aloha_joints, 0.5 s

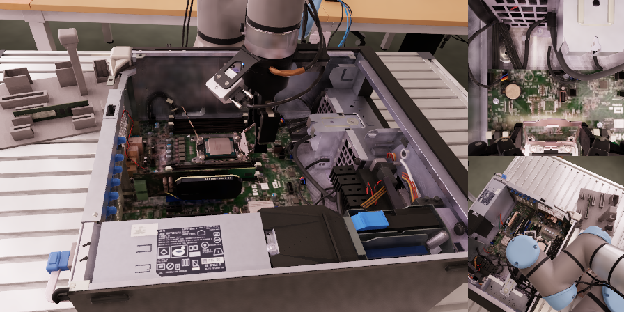R joints 71 -105 146 -131 -89 71, 315 35 52, 0 1 -100, 100 1 0, 68. Camera 771 -91 474, -68 13 -72, 12 99 7
[1.241, -1.837, 2.548, -2.293, -1.561, 1.237, 0.78]

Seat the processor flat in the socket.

[1.354, -1.820, 2.534, -2.298, -1.562, 1.349, 0.78]
